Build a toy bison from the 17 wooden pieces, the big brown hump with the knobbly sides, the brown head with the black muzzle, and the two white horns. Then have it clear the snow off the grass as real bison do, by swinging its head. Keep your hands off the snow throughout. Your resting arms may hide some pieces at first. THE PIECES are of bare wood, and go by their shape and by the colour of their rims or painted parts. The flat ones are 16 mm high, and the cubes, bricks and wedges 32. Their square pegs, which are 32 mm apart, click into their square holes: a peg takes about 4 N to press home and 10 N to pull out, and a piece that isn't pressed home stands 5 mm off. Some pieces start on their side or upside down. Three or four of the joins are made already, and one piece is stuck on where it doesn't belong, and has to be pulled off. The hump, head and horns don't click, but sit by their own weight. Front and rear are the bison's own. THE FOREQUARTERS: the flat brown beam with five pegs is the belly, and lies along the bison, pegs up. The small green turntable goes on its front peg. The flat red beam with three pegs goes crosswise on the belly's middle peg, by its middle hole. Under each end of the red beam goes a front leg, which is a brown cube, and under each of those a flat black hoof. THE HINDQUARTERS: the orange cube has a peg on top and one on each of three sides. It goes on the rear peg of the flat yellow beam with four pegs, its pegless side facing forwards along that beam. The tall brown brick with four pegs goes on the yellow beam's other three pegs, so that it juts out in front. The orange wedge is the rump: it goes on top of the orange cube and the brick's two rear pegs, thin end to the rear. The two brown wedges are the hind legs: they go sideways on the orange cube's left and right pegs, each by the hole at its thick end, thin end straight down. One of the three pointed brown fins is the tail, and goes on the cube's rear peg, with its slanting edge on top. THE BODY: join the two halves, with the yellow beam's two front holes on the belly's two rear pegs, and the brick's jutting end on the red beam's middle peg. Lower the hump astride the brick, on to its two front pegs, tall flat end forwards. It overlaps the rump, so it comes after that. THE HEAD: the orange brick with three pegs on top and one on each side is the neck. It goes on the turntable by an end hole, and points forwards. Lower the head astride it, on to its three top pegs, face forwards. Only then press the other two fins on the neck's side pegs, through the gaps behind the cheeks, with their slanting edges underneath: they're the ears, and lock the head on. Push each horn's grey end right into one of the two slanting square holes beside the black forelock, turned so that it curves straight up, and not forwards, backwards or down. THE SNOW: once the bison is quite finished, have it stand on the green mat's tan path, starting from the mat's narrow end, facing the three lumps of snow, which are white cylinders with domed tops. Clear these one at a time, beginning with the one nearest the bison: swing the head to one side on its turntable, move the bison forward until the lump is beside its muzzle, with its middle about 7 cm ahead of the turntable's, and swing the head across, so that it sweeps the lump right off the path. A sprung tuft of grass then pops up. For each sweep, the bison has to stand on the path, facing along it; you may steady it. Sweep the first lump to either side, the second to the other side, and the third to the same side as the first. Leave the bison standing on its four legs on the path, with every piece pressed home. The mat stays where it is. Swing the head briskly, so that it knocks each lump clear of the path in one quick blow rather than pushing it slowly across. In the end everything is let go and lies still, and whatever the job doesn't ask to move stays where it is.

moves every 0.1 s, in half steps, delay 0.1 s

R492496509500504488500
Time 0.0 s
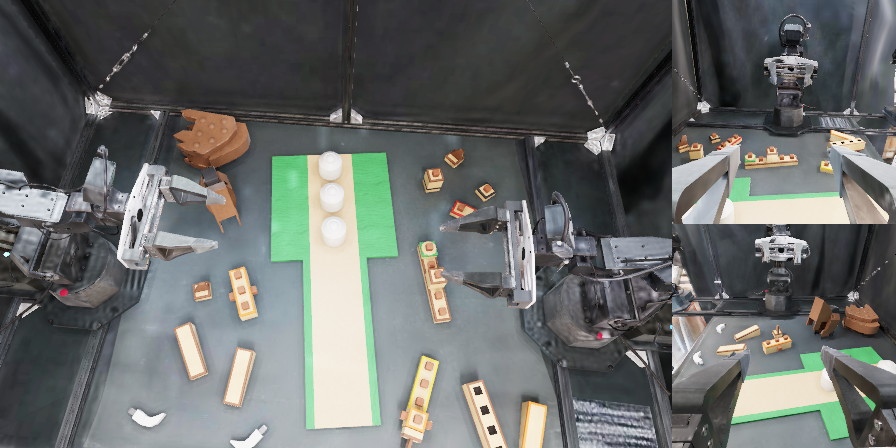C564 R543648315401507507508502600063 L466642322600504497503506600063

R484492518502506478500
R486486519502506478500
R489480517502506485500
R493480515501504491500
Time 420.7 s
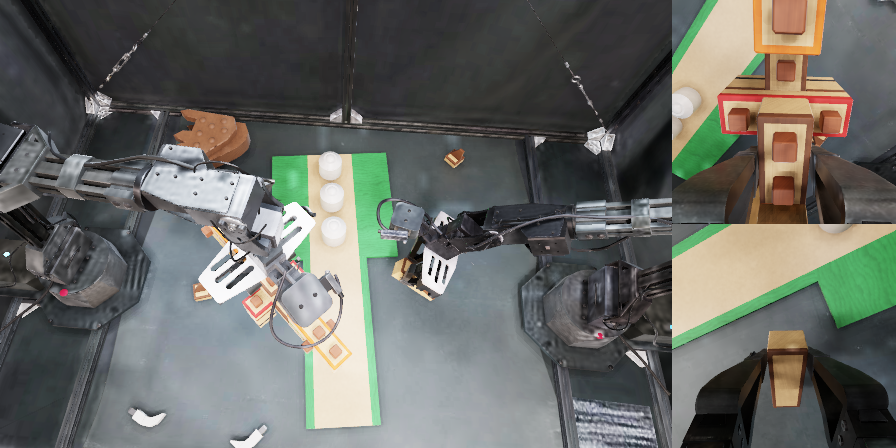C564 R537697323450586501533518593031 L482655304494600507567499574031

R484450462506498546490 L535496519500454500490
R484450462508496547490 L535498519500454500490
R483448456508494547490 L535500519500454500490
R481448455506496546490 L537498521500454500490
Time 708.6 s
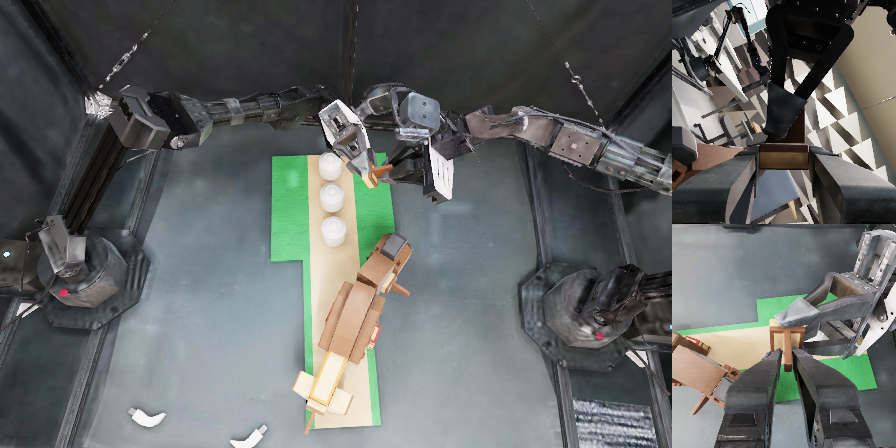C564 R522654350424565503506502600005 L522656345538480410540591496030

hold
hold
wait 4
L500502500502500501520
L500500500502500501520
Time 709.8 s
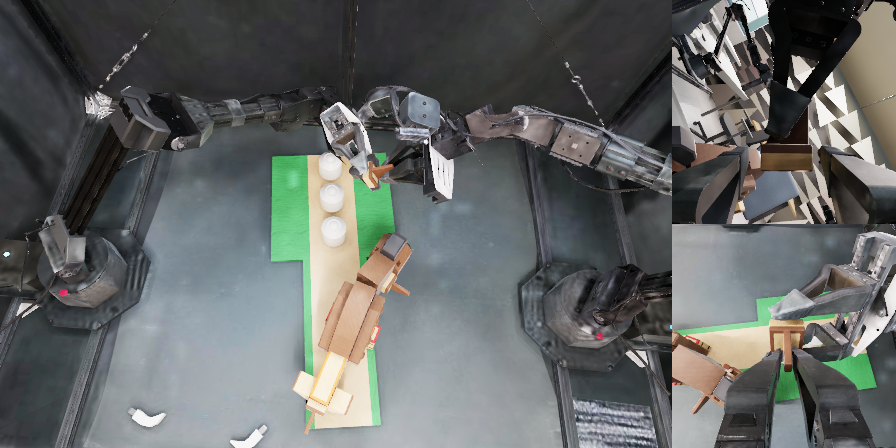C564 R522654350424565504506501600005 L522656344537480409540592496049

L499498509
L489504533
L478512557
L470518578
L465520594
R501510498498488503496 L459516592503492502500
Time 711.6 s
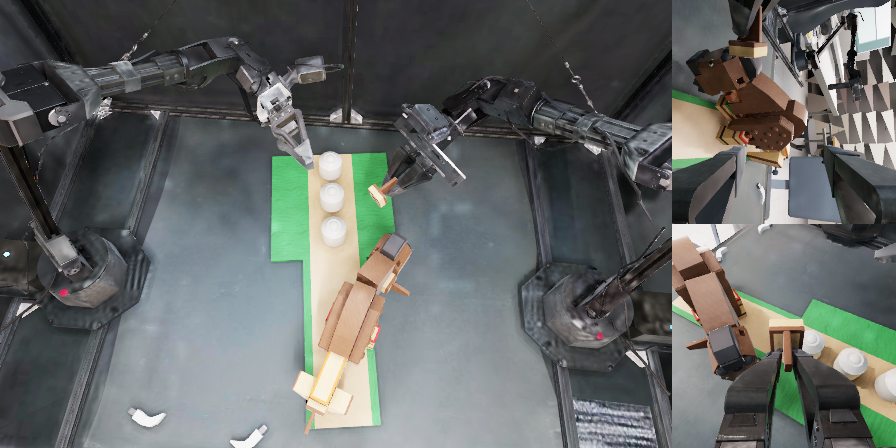C564 R525670350431550447442507581005 L497658352557535426494592538054

R515546498489458507496 L493502446529478530500
R517544496489458507496 L501506446529478530500
R518542497487456506496 L504506448529478530500
R520542498489456507496 L510510450529478530500
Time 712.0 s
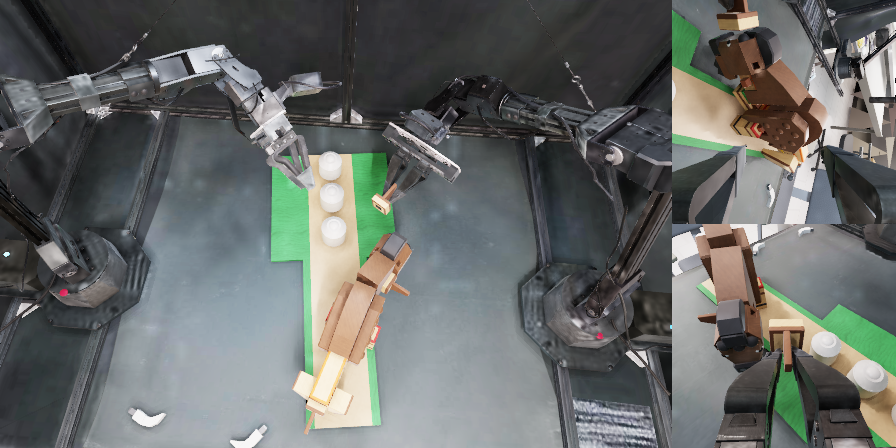C564 R526678351445543429423507564005 L496658341556557440471581551054

R520542498489456507496 L515512450530478531500
R518538497489456507496 L521512454531480529500
R518534494489456507496 L530506460532480525500
R517532492489454507496 L537506467532480525500
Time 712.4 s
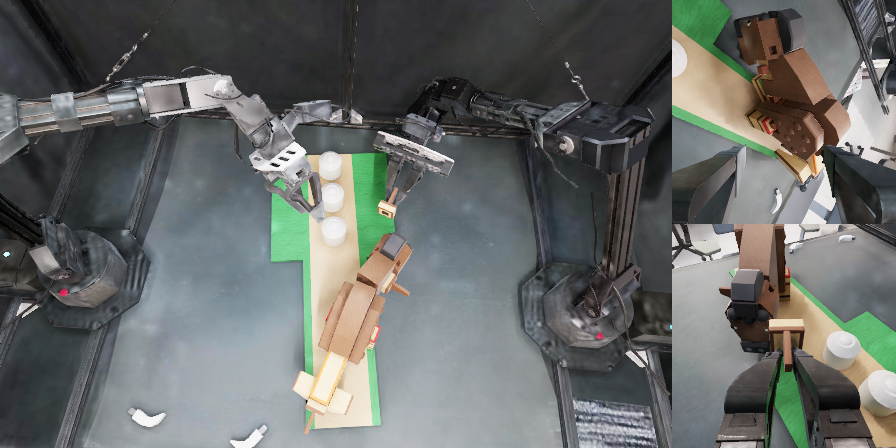C564 R529685352462536415409505542005 L498661331548577458449564558054

R515530491489454507496 L542512470532480525500
R511520490491470504496 L549522474532480527500
R508506491494484501496 L553526476533480530500
R505498492497492501496 L557528484533480530500
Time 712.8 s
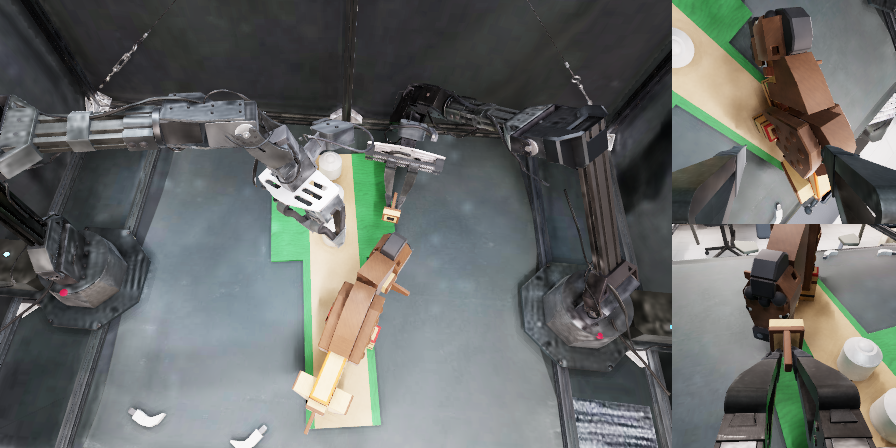C564 R530689351479531407403502523005 L503661324540588475435547560054

R505498492 L560530488533480530500
R505498492 L562530499531478529500
R505498492 L561530505528480527500
R504498493 L543522510520486517500
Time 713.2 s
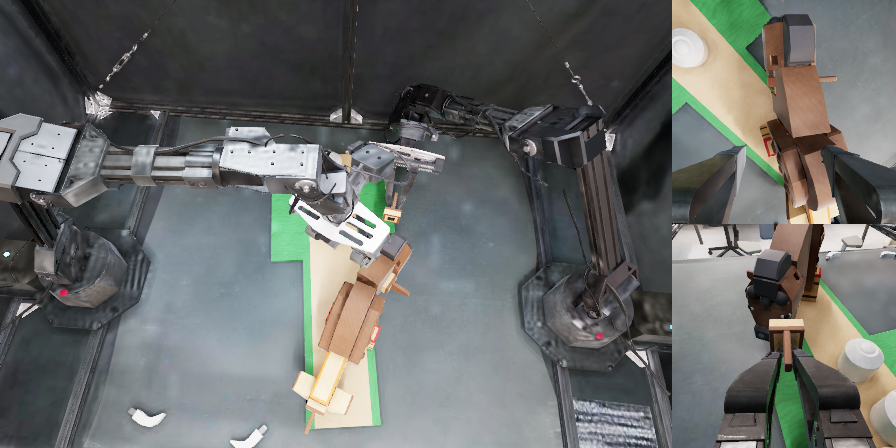C564 R530689351480530407402502521005 L513666319521598497420519557054

R503500495 L537518516518486513500
R502500497 L537516521517486511500
R502500497 L533516518517488511500
R502500497 L526518519512490507500
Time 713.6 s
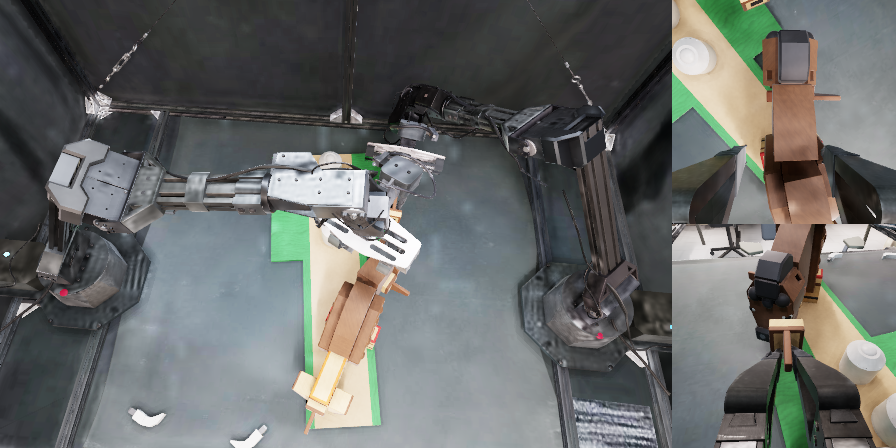C564 R530689351481530407402502520005 L518669319511599507416506554054

R502500497 L517518518510492504500
R502500497 L513514520506492501500
R502500497 L513514520507492500500
R502500497 L513516520507492500500
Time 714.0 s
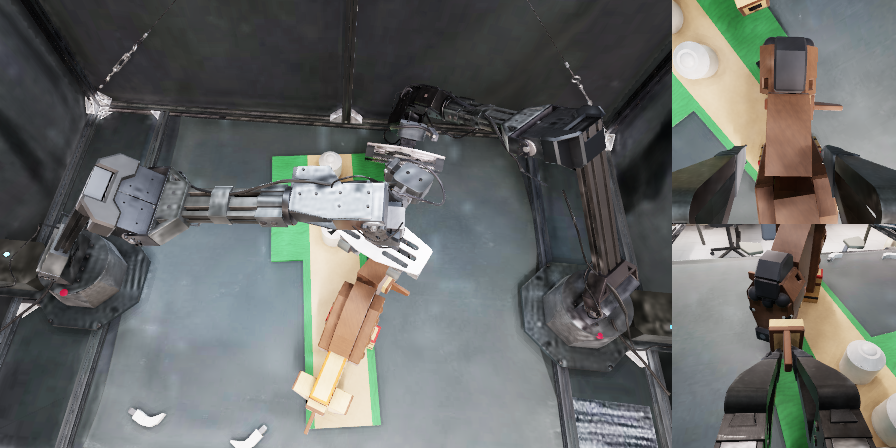C564 R530689351481530407402502520005 L521672319507599510415501552054

R502500497 L512516519507492500500
L510512518506494499500
L508506514504494498500
L508502517504494498500
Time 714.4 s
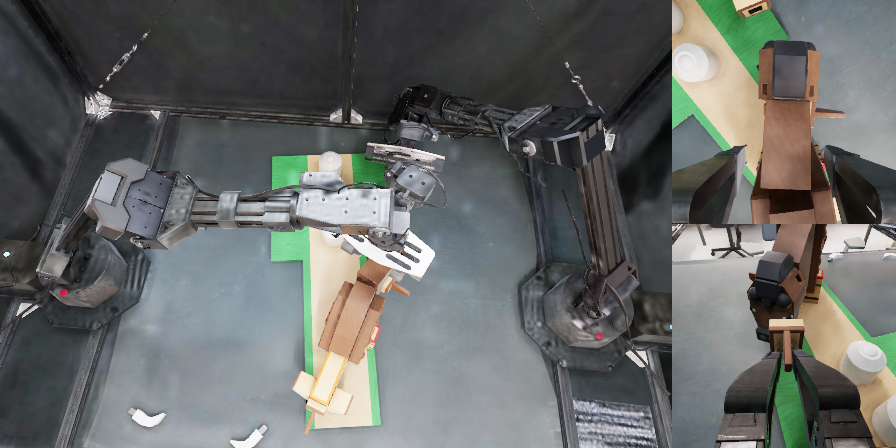C564 R530689351481530406402502520005 L522674320506599512414499551054

L507500516504496498500
L506502518504496498500
L506500518504496498500
L505500515504496498500
L504498517504494498500
L504498517504494498500
L504500517504496498500
L506498518504496498500
L504500517504496498500
L504500517504496498500
L504500517504494498500
L502500515503496499500
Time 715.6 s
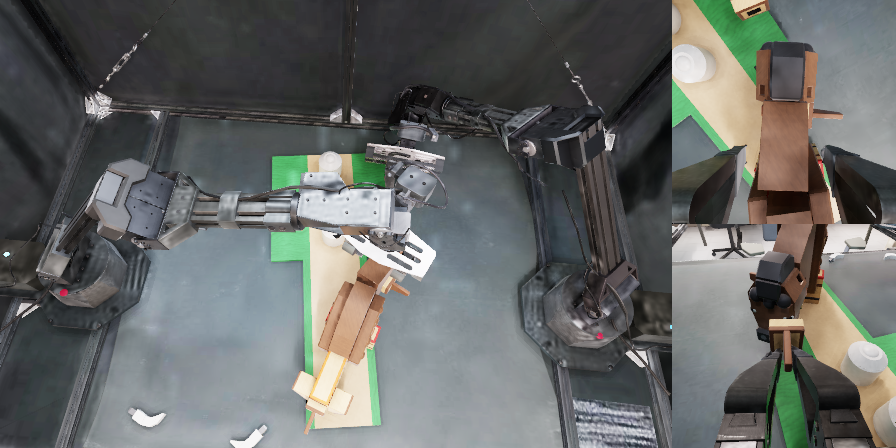C564 R531689350482530406402502520005 L522674320506599512414499551054

L503500518504496498500
L504498517504494498500
L504500517504494498500
L501500513504496500500
L503500511503496499500
L504500509504496498500
L505500510504496498500
L505498515504494498500
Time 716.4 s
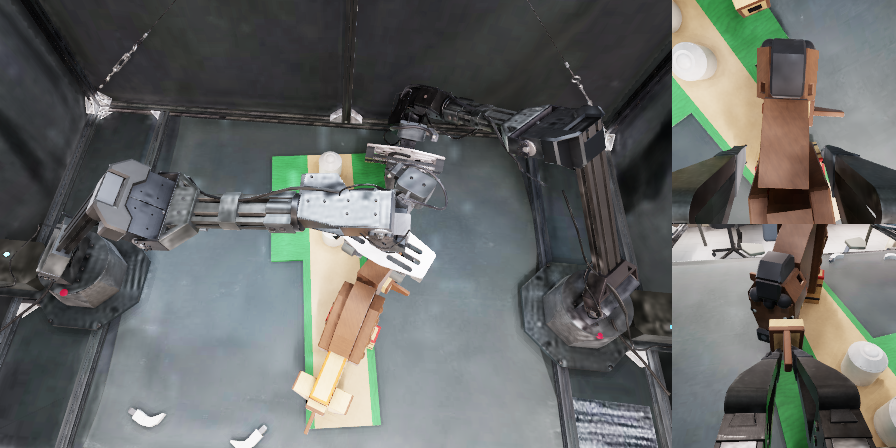C564 R531689350482530406402502520005 L522674319506599512414499551054

L505500515504494498500
L505500515504494498500
L505500515504496498500
L507500516504496498500
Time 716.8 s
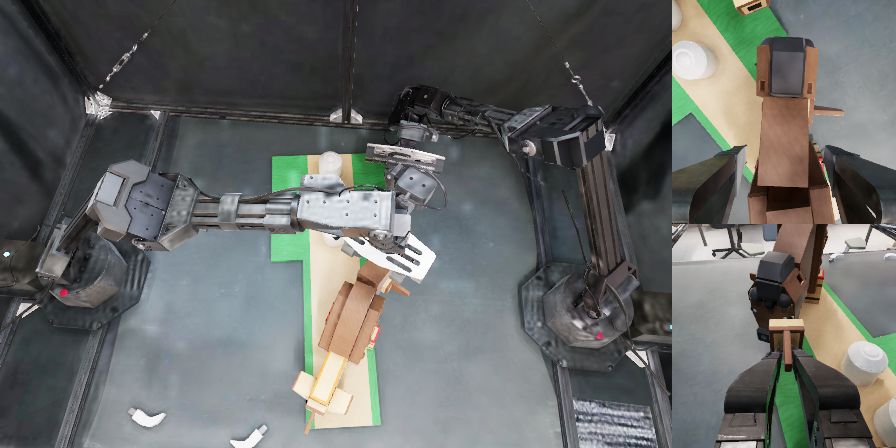C564 R531689350482530406402502520005 L522674319505599512414499551054

L507500516504496498500
L505502515504496498500
L505502515504496498500
L505500515504496498500
L504502517504496498500
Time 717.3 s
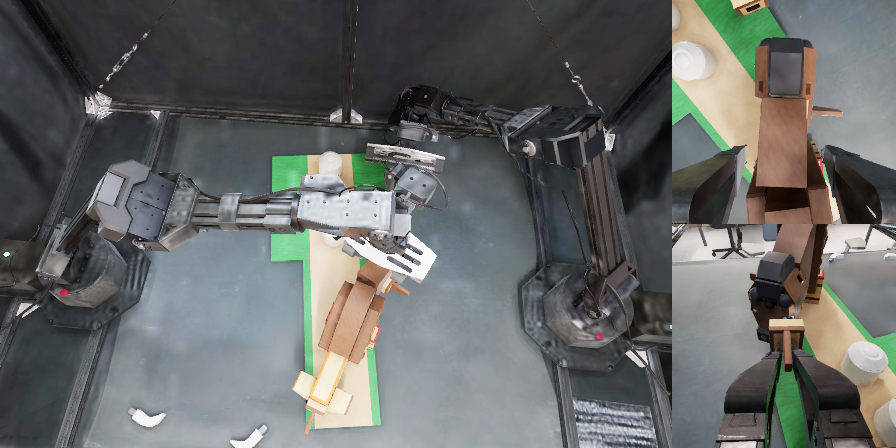C564 R531689350482530406402502520005 L522674319506599512414499551054

L504502517504494498500
L504500517504496498500
L502500515504496500500
L501500517504496500500
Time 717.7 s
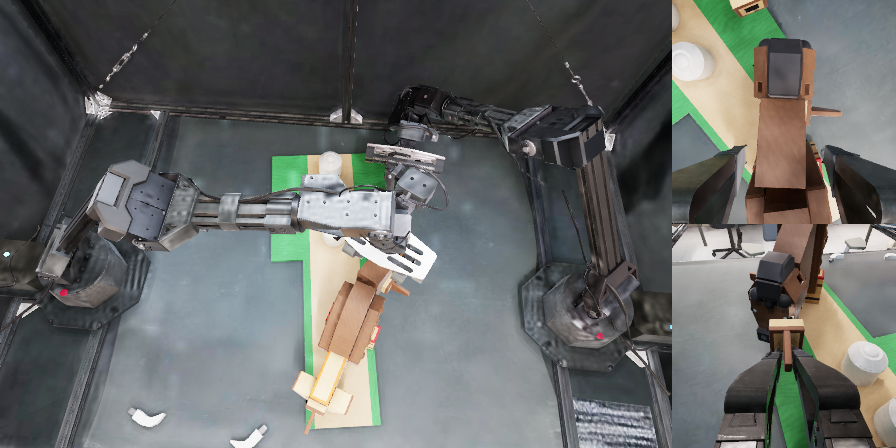C564 R531689350482530406402502520005 L522674319506599512414499551054

L502500515504496498500
L505500515505494496500
L505500515504496498500
L502496515504496498500
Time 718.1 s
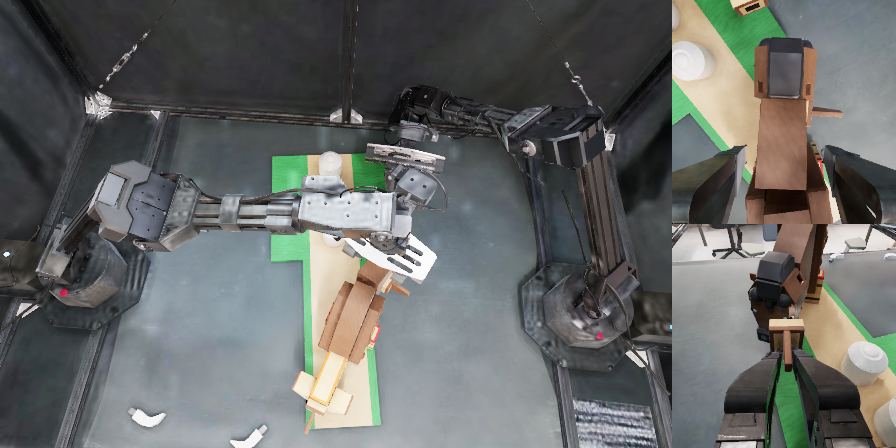C564 R531689350482530406402502520005 L522675319506599512414499551054

L504498517504496498500
L504498517504496498500
L506514520504498498507
L508528524504498498507
L508534524504500498500
L506520525
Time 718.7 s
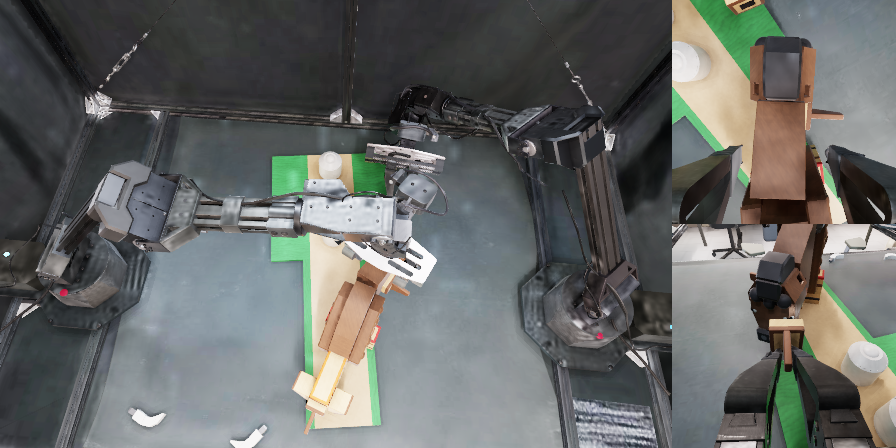C564 R531689350482530406402502520005 L523678319506599512414499552060

L504514528
L504510528504498498500
L505510529
L504508531505498496500
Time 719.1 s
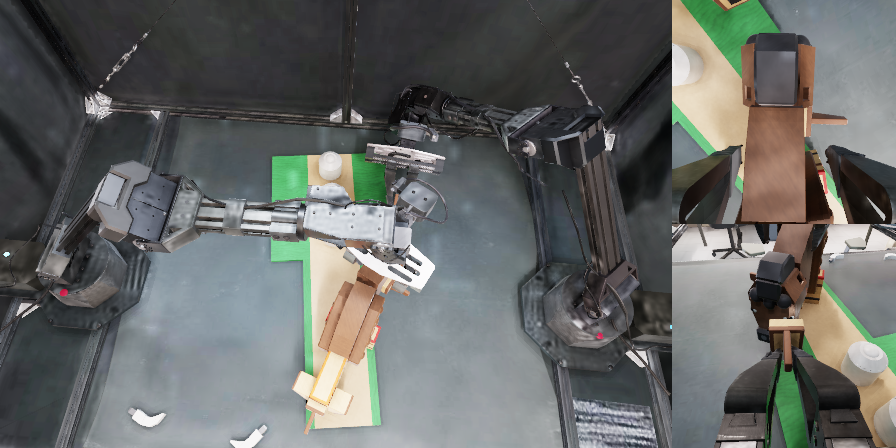C564 R531689350482530406402502520005 L523682319506599512415498553061

L505510534504498498500
L505508534504498498500
L506506536505496496500
L503504533504496498500
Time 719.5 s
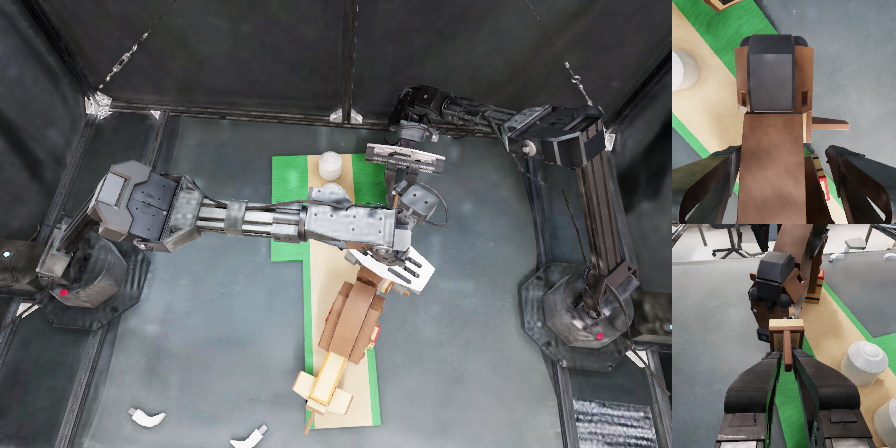C564 R531689350482530406402502520005 L524685319506599512416499555061

L501498532504496498500
L503494530504494498500
L503494530504494498500
L503494530504494498500
L503494530504494498500
L503494530504494498500
L503494530504494498500
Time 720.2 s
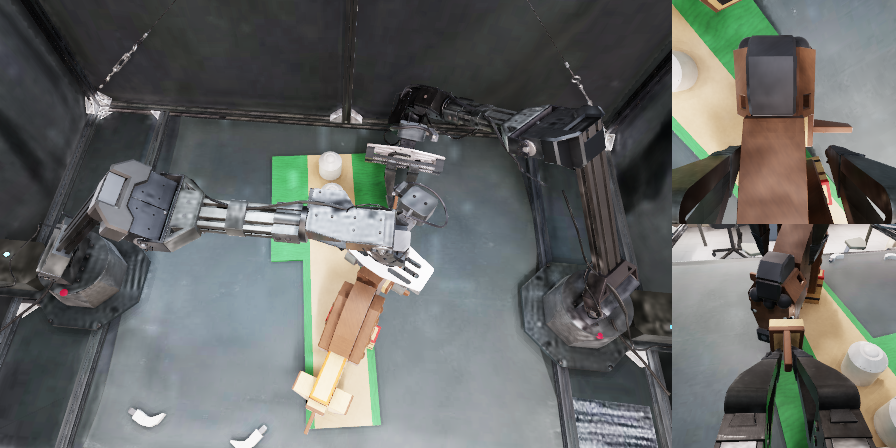C564 R531689350482530406402502520005 L524686319506599512417498555061

L501494524504496498500
L502494520
L503492518
L502492515
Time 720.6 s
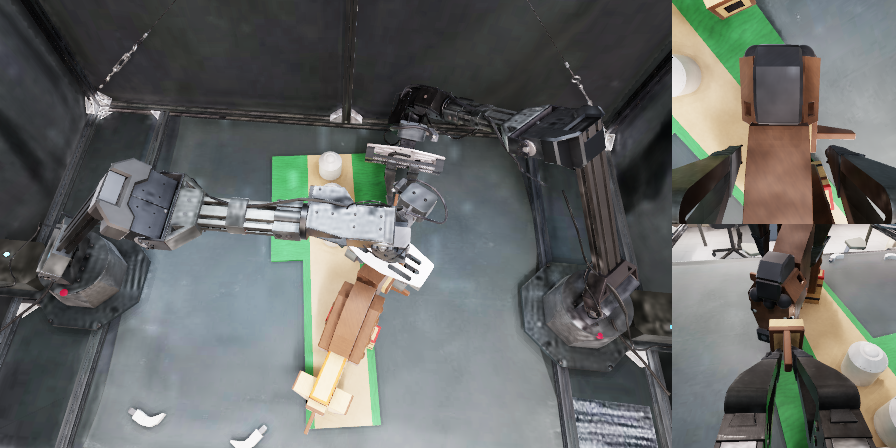C564 R531689350482530406402502520005 L524686321506599513416498554061

L502494515
L502492515
L502494515
L502494515
L502494515
L503492518
L502494515
L500494514
L503494514
L501494513
L501494513
L500494512
L500494512
L500494514
L501494513
L500494514
L500494512
L500494514
L500494512
L502496508501498498485
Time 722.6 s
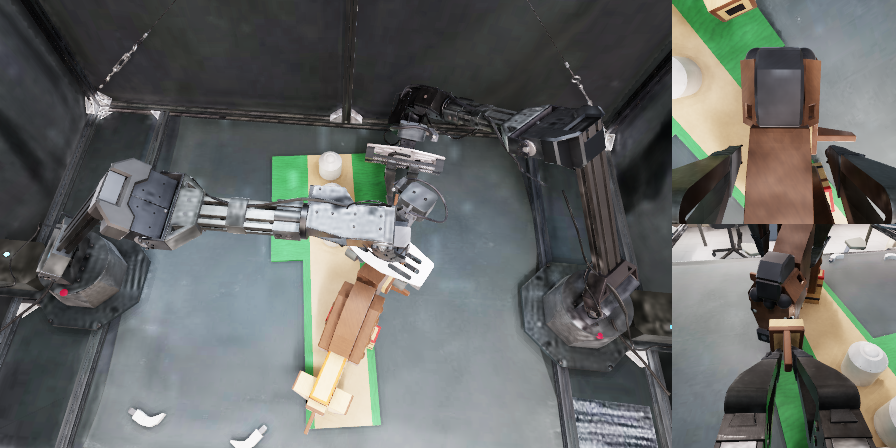C564 R531689350482530406402502520005 L524686321506599513416498554061

L501500506500500500485
L501498506501500498460
L500500507501498498460
L500498507501498498462
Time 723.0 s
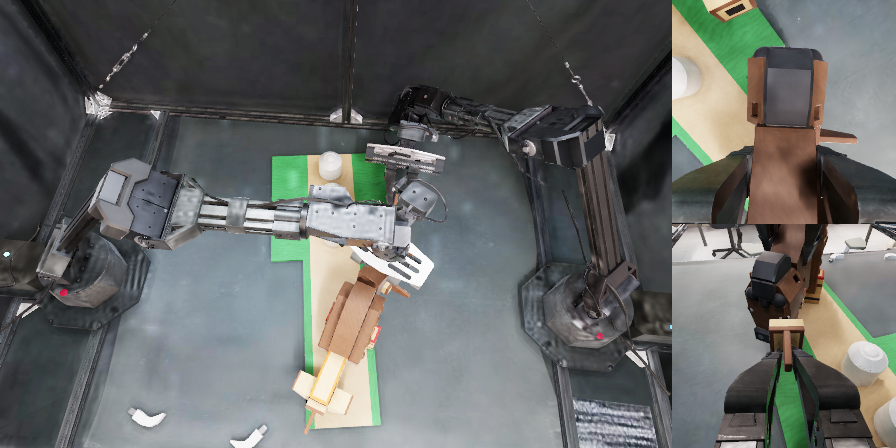C564 R531689350482530406402502520005 L524686321506599513416498554039

L500498507501498498462
L500498507500498500462
L500498507
L501500506
L501498506
L501498506
L501500506
L501498506
L501498506
L501498506
L501498506
L501500506
L501498506
L502498504
L502498504
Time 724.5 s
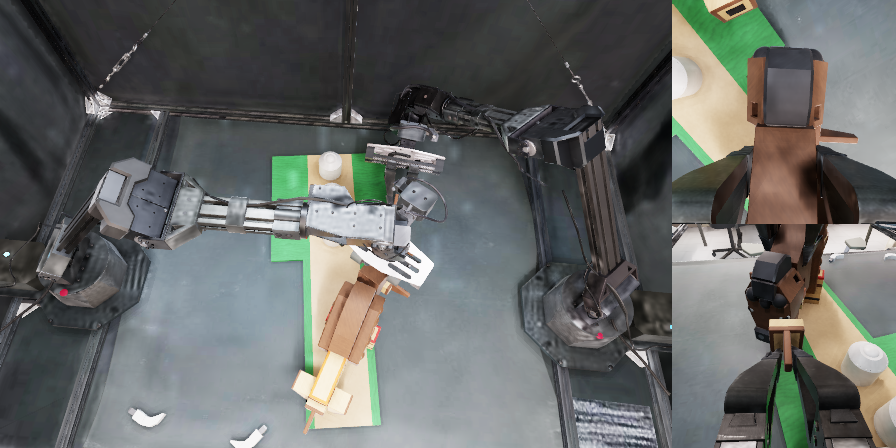C564 R531689350482530406402502520005 L524686321506599513416498554040

hold
L502500504
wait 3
L501502503
hold
L501502503
hold
L506502499502514501490
L510502495503530499490
L515502491501538498490
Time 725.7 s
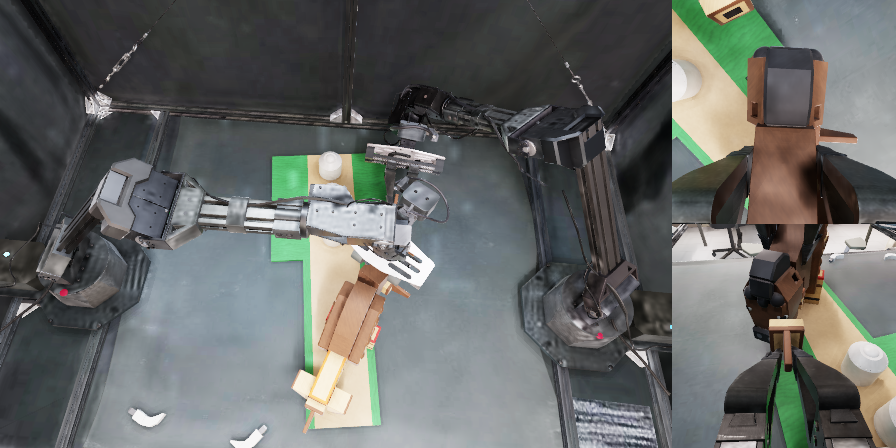C564 R531689350482530406402502520005 L525685321507599513419498558040

L516502489501540498490
L514504485500540500490
L515500483500540500490
L514502481500540500490
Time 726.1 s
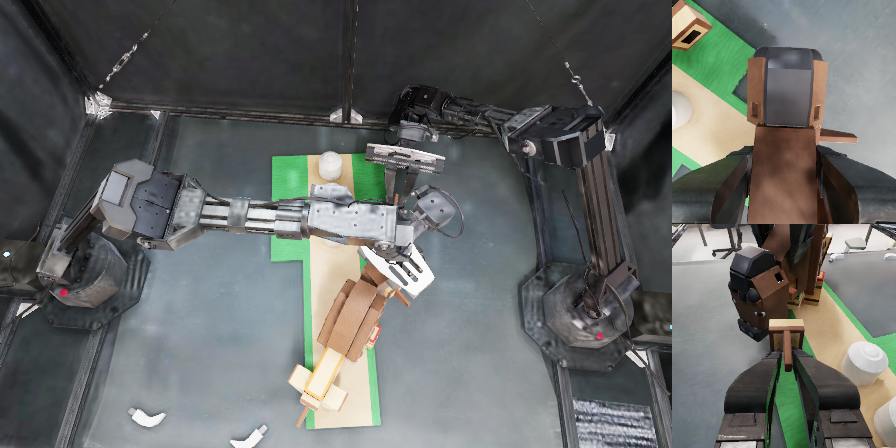C564 R531689350482530406402502520005 L528685320510599511436498576040

L513502480500540500490
L512502477500542500490
L513500475500542500490
L508502479498526499490
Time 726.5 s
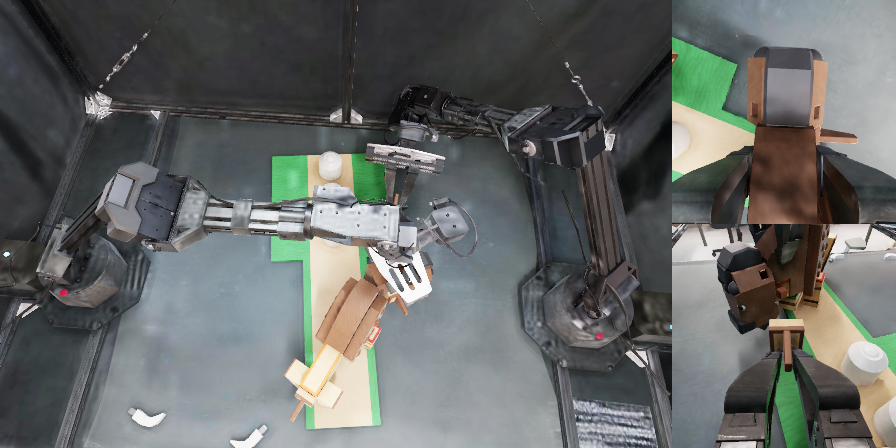C564 R531689350482530406402502520005 L531686318512599509457497590040

L507502478498526499490
L506500475500532500490
L504502479499526502490
L506502475497528501490
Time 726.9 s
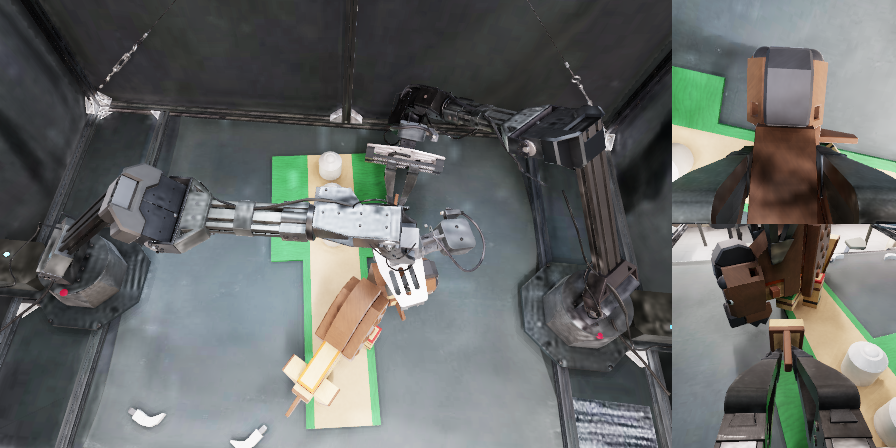C564 R531689350482530406402502520005 L532686317513599507471497596040

L505500473497534501490
L503500476497526501490
L501500479498514499490
L500502481498506499490
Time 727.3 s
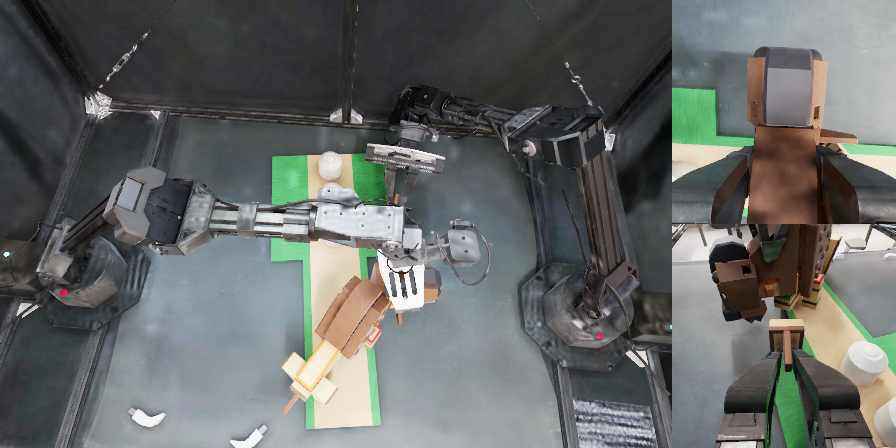C564 R531689350482530406402502520005 L534686315514599505487497599040

L499500483
L498500485
L496500483
L497500486
L497500486
L497500486
L496500483
L496500483
L497500486
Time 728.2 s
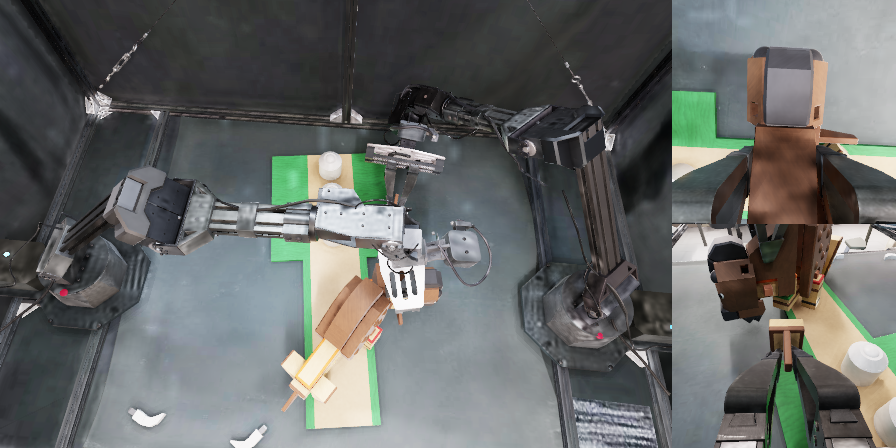C564 R531689350482530406402502520005 L534686315514599504487497599040

L497500486
L497500486
R498496477498484499496 L497500486
R494490454493470500496 L497500486
R492494438493460500496 L497500486
R492502441493462500496 L495500485
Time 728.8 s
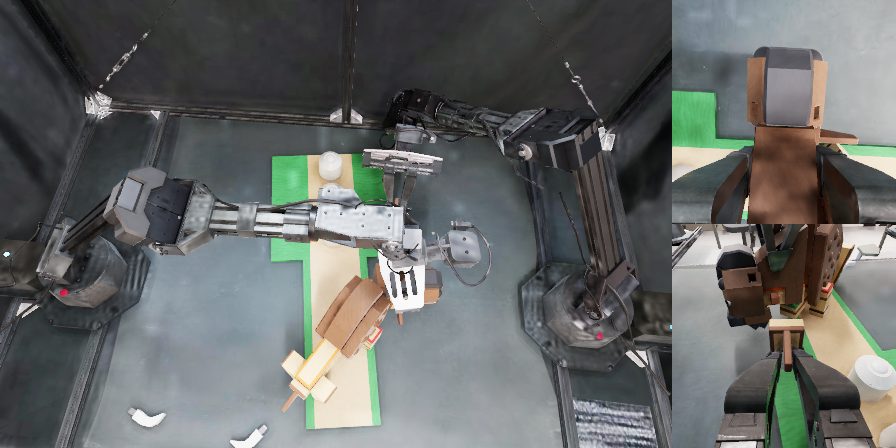C564 R530688346491527404401503510005 L534686315514599504488497599040

R495506455493470500496 L495500485
R499510468496484500496 L497500486
R499512478500492500496 L497498486
R500514481 L497500486
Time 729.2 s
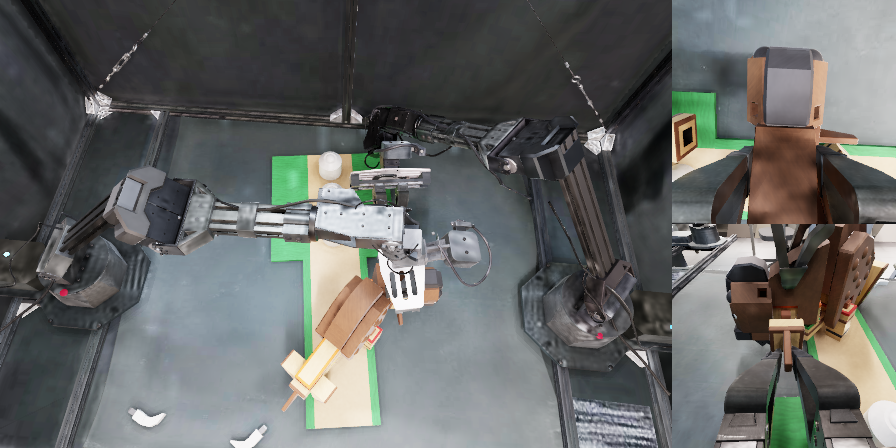C564 R529688337507524403400502494005 L534686315514599504488497599040

R502514482 L497498486
R502512482 L497500486
R502508482 L497500486
R500508481 L497500486
